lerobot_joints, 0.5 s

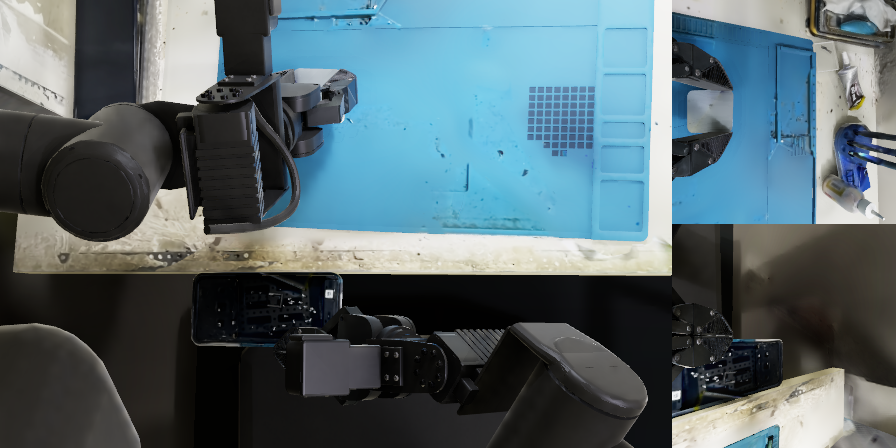R joints 23 -38 41 -123 16 17 38, 124 50 -2, 0 79 -61, 100 0 0, 2. L joints -69 30 -112 -115 117 -11 74, 382 17 46, 48 -3 -88, -5 -100 1, 49. Camera 147 -204 850, 11 24 -96, 2 -97 -24
{"right_j1.pos": 22.6, "right_j2.pos": -38.3, "right_j3.pos": 41.5, "right_j4.pos": -123.2, "right_j5.pos": 15.8, "right_j6.pos": 17.5, "right_j7.pos": 38.0, "right_grip.pos": 1, "left_j1.pos": -69.2, "left_j2.pos": 29.8, "left_j3.pos": -111.8, "left_j4.pos": -115.3, "left_j5.pos": 117.1, "left_j6.pos": -11.0, "left_j7.pos": 74.4, "left_grip.pos": 45}

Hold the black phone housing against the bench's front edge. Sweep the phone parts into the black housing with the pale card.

{"right_j1.pos": 22.6, "right_j2.pos": -38.3, "right_j3.pos": 41.4, "right_j4.pos": -123.1, "right_j5.pos": 15.8, "right_j6.pos": 17.5, "right_j7.pos": 38.0, "right_grip.pos": 0, "left_j1.pos": -53.0, "left_j2.pos": 32.6, "left_j3.pos": -92.6, "left_j4.pos": -113.5, "left_j5.pos": 108.4, "left_j6.pos": 3.7, "left_j7.pos": 79.4, "left_grip.pos": 4}
